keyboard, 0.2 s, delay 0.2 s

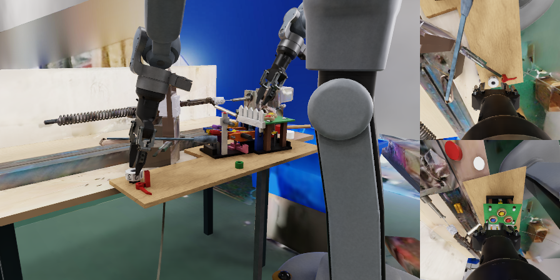R 175 143 1101, -46 86 -23, 47 2 -88, 38. L -184 258 749, -24 96 -11, 45 1 -90, 60. Camera 307, 0 25 97, 100 0 0

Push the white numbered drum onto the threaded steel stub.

L> x41
